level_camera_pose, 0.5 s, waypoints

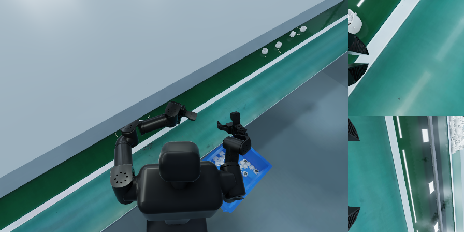R 349 1160 683, -24 57 79, 95 -4 32, 94. L 44 1234 713, 5 99 16, -35 16 -92, 14. Camera 1308, 1 85 52, 100 -1 0
R587790421476557579595496532094 L511808428505599516465516408014

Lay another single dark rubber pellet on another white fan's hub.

L517816410500600501461501408015
